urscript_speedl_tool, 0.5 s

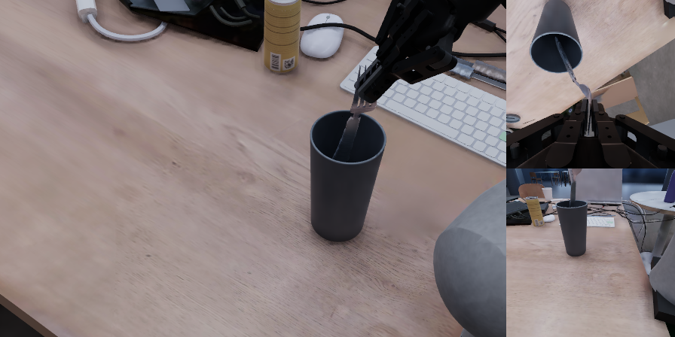R 122 528 593, -60 76 -23, 16 -17 -97, 5. Camera 802, 0 74 67, 100 0 0

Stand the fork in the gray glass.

speedl(in_tool([0.045, -0.018, 0.060, -0.01, -0.01, 0.01]), a=5)
rq_move(255)
